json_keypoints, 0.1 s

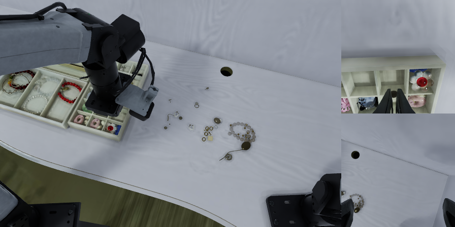R 276 -358 306, 46 -2 -89, 0 -100 2, 98. L 245 132 50, -1 1 -100, -95 33 1, 8. Camera -34 27 567, 46 -5 -89, -4 -100 3
{"right": {"points": [220.8, -356.6, 412.5, 275.4, -299.4, 304.6, 276.0, -417.5, 306.9]}, "left": {"points": [245.9, 131.1, 169.8, 232.0, 136.8, 50.0, 258.0, 127.9, 49.7]}}

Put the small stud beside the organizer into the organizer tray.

{"right": {"points": [220.8, -356.6, 412.6, 275.4, -299.3, 304.7, 276.0, -417.5, 307.0]}, "left": {"points": [245.9, 130.5, 167.6, 233.7, 135.2, 47.8, 255.1, 127.9, 47.5]}}
